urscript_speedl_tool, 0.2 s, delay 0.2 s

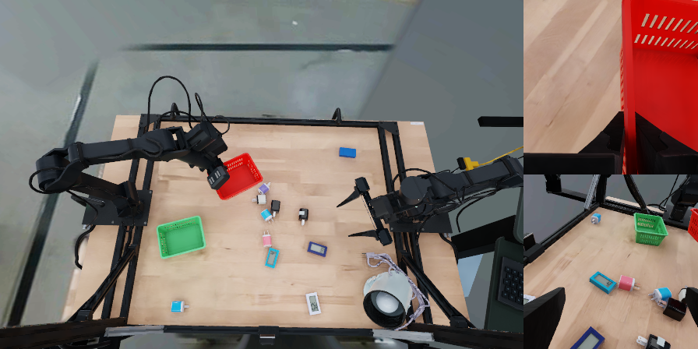R 258 826 217, -89 36 -26, -33 -13 94, 80. L -92 891 400, 57 82 9, 46 -23 -86, 3. Camera 1046, 3 92 39, 100 -3 0

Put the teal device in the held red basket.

speedl(in_tool([0.032, 0.006, 0.105, 0.30, -0.59, -0.44]), a=5) # right
rq_move(0) # right
speedl(in_tool([0.000, 0.000, 0.000, 0.00, 0.00, 0.00]), a=5) # left
rq_move(255) # left
